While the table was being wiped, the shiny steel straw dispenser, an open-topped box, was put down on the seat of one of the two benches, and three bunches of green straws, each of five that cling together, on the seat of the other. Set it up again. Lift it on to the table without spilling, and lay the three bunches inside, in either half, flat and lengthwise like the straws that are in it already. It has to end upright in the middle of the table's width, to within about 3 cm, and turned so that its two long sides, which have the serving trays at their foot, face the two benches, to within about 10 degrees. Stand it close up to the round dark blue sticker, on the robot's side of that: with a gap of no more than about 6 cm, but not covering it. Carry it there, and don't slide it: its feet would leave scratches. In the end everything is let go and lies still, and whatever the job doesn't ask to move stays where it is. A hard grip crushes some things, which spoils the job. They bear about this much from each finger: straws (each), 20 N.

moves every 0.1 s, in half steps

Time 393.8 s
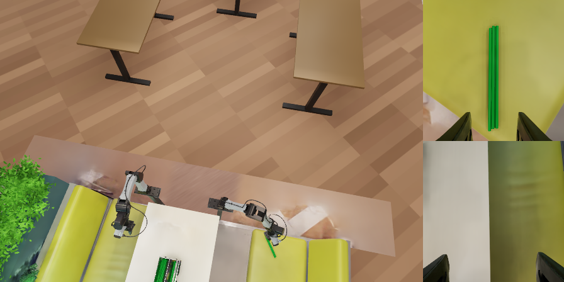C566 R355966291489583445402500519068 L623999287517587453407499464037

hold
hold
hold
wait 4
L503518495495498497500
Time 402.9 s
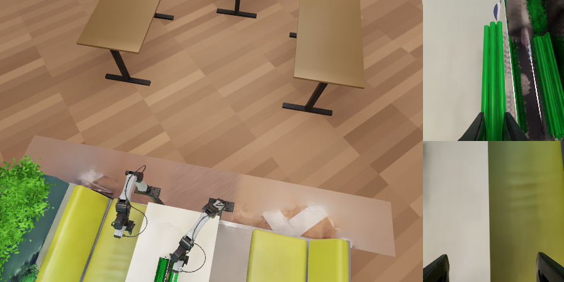C566 R355966291489583445402500519068 L443988236479571433403495524016

L401470451484492490500
L404472452484492490500
L426472462485490492500
L447474470487490491500
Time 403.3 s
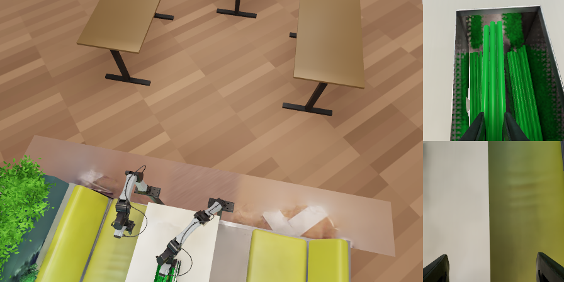C566 R355966291489583445402500519068 L425990231483570431403501525016

L481474481490490495500
L502470485491490499500
L515472489491490499500
L511464482489492504500
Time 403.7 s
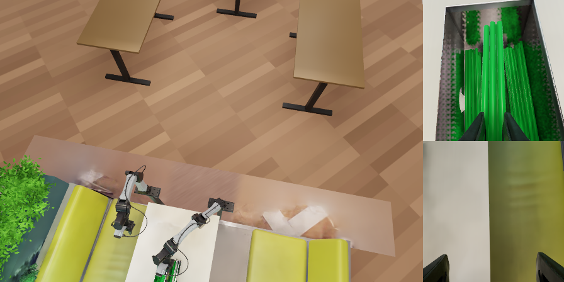C566 R355966291489583445402500519068 L423991232486572432403505525016

L506462477485492507500
L504462478485492507500
L502466479486494509500
L499470482488496508500
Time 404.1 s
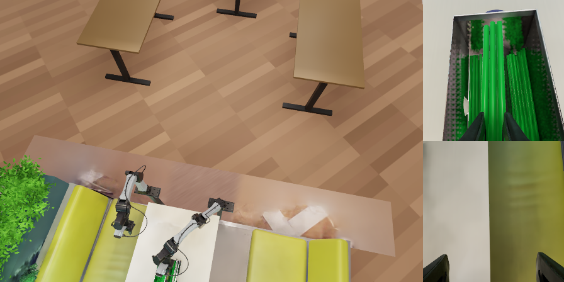C566 R355966291489583445402500519068 L423988230487569429403505523016

L500482487494498506500
L500490494
L500492500
L498494501
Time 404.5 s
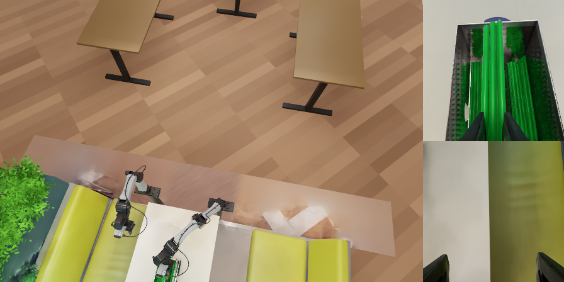C566 R355966291489583445402500519068 L423987229487568428402504522016

L499494503
L499496503
L499496503
L499496503
L499496503
L499496503
L499496503
L499496503
L499496503
L499496503
L499496503
L499496503
L499496503
L489504491500500508500
L480510481499500517500
L468526466502500527500
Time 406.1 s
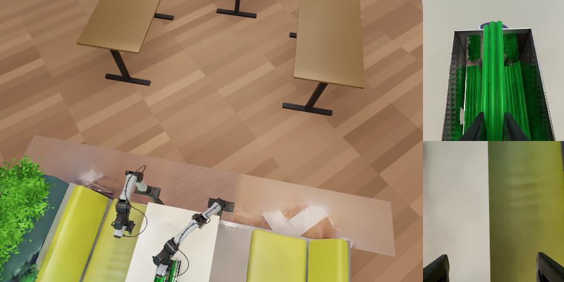C566 R355966291489583445402500519068 L422984228483566427402499522016

L461552456504500532500
L467584462512500526500
L472614471519502515500
L479634486524502503500
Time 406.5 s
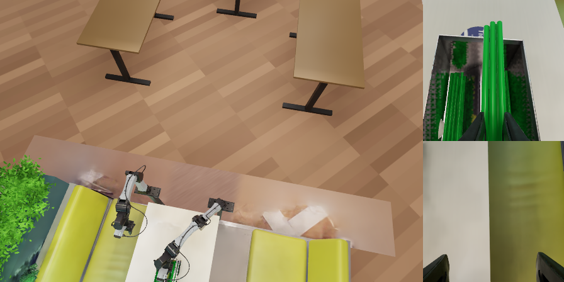C566 R355966291489583445402500519068 L419989223474565429403485521016

L486642494527504498500
L491630499522504495500
L495618497518502497500
L496602495511500496500
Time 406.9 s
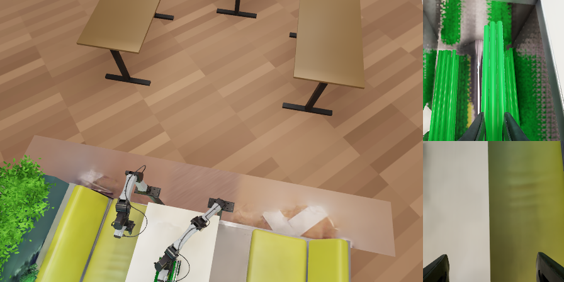C566 R355966291489583445402500519068 L418999224474572435404484522016

L496588493508500498500
L498578494
L498568494
L499556496
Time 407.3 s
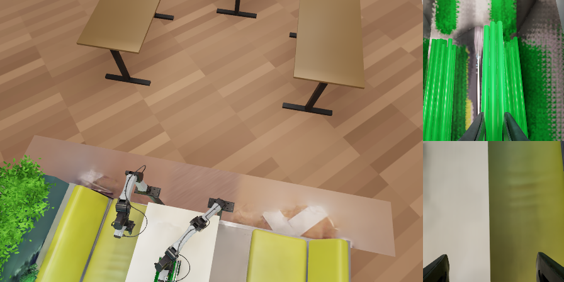C566 R355966291489583445402500519068 L417999224474573437404484522016

L500544494
L501546496504500499514
L503544497504500499512
L504542499503498497506
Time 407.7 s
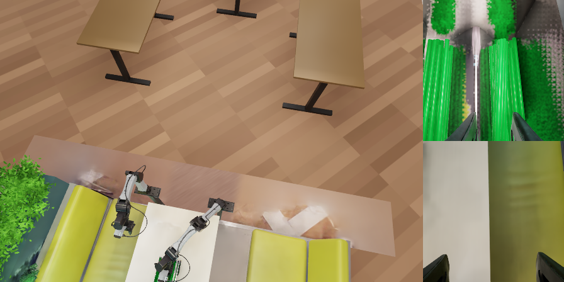C566 R355966291489583445402500519068 L417999223473572436404484522028

L506536498
L503528497
L503526497
L504526499
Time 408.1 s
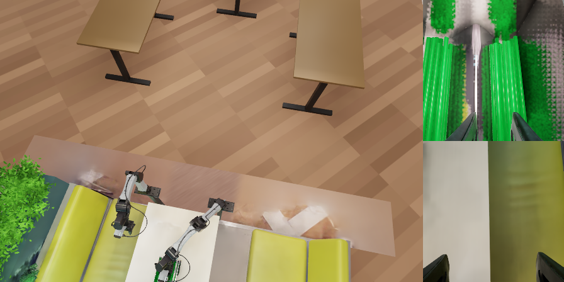C566 R355966291489583445402500519068 L417999223473572436404483522028

L506526500
L504524501
L504520499
L502510499
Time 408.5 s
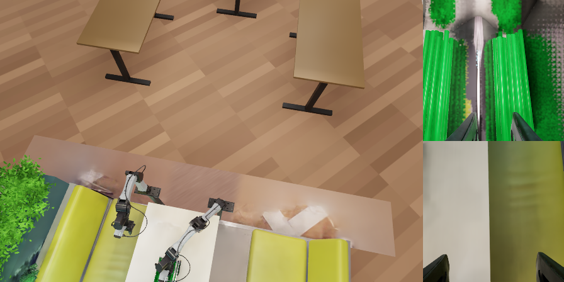C566 R355966291489583445402500519068 L417999223474574437404484521028

hold
L502494499
L502492499
L500492500
